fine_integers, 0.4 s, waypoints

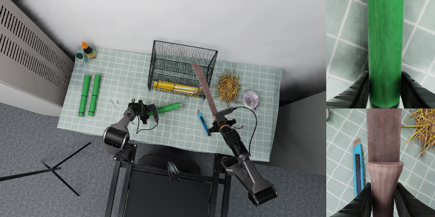R 219 -206 163, 43 7 -90, 45 -88 14, 26. L 240 204 18, 5 -15 -99, -94 -33 0, 34. Camera 40 73 1308, 19 2 -98, 11 -99 0
21941,-20615,16341,29328,7529,6858,2571,24019,20422,1755,24787,-17588,2025,3381

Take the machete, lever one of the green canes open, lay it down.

21943,-20567,16324,29362,7516,6872,0,23783,20398,1371,24839,-17419,1944,4796
